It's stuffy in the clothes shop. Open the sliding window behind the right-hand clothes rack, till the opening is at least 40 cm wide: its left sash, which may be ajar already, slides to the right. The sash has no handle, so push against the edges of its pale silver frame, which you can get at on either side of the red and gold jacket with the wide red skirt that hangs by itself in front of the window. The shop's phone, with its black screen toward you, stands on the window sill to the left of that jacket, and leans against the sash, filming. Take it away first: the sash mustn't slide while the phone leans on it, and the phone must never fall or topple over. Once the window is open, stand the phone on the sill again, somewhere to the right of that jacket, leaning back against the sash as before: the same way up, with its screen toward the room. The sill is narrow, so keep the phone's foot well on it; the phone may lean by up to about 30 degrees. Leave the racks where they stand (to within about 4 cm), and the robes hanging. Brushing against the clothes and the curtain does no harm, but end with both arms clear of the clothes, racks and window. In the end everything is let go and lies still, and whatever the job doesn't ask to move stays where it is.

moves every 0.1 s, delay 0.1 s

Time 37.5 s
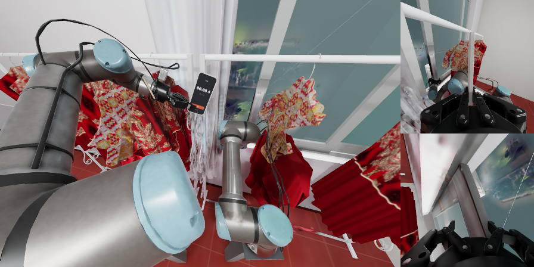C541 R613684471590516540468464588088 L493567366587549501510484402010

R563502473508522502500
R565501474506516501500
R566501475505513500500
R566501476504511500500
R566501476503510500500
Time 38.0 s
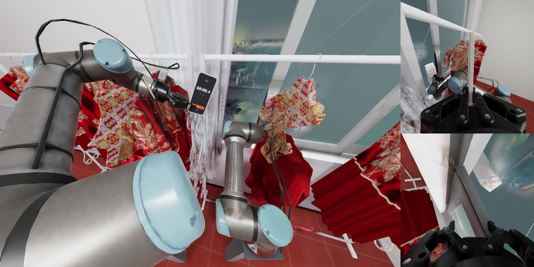C541 R631684464597516520489457589088 L493567366587549501510484402010

R564501477503507500500
R561500479502505500500
R500500500500500500500
R500500500
R488500503
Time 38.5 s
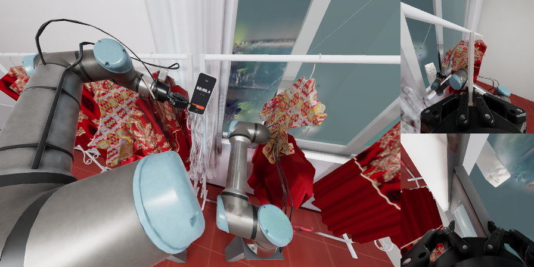C541 R643685460598516515494455589088 L493567366587549501510484402010

R486500503
R489500503
R494500501
R497500501
R498500500
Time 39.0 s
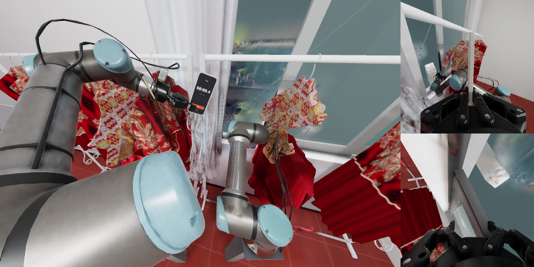C541 R641685461598516515493455589088 L493567366587549501510484402010

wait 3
R503499499501501500500
R507499498501502500500
R511499497
R515499496501503500500
R519500494
R522500493
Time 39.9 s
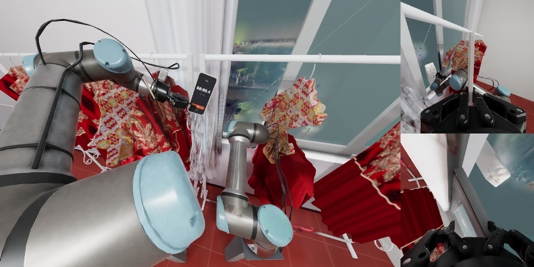C541 R642685460598516514495455589088 L493567366587549501510484402010

R527500492
R500500500
hold
R492500502
R491500503
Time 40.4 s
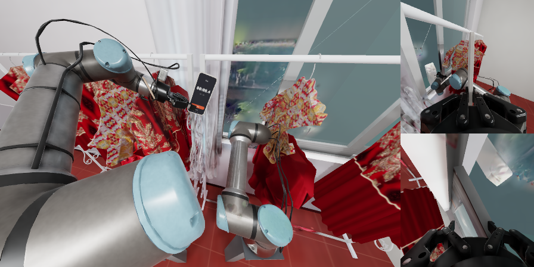C541 R645685459598516513496454589088 L493567366587549501510484402010

R492500503
R496500502
R498500501
hold
hold
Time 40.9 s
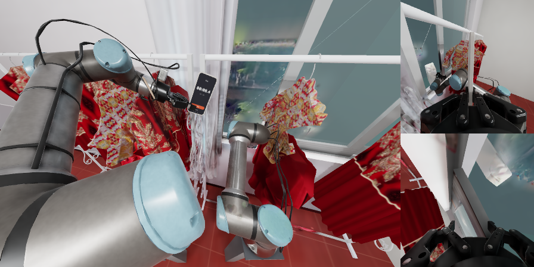C541 R643685460598516512496454589088 L493567366587549501510484402010

hold
R496500495
R491500489
R487500484
R484498481
R483497479
R482497479
R486497483
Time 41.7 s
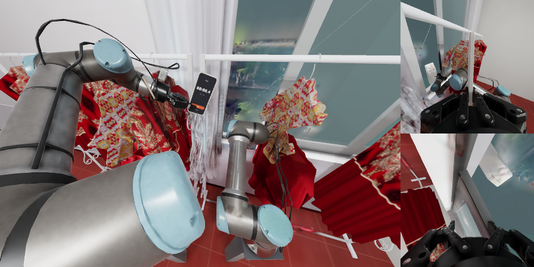C541 R639685456598516512496455589088 L493567366587549501510484402010

R491497489
R495497494
R498497497
R499497498
R499497499
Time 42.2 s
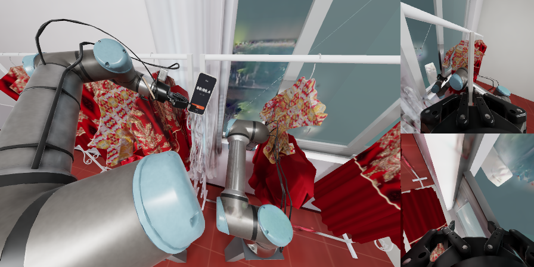C541 R636685452598516512496455589088 L493567366587549501510484402010

R500497500
R500498500
hold
hold
hold
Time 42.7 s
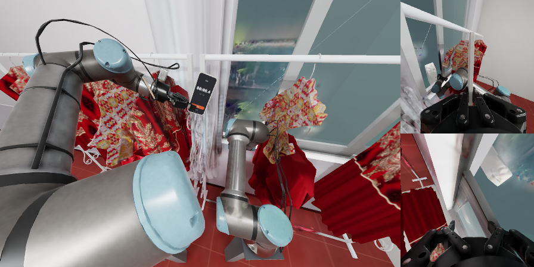C541 R636685452598515512496454589088 L493567366587549501510484402010

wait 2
R509499505499498500500
R517498511499497500500
R520497518499497500500
R520497523
R517500522
R515501520
R513502514
